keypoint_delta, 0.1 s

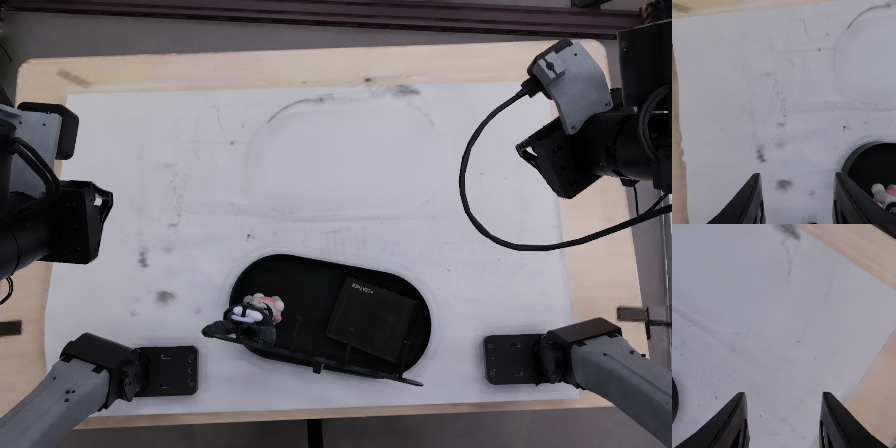R 226 554 200, -25 90 36, 82 -1 58, 37. L -252 509 122, 7 88 46, 100 -4 -8, 36. Camera 799, 0 98 19, 100 0 0

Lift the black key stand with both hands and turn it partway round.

R473516494492498488474499495 L519508476494502499503502496
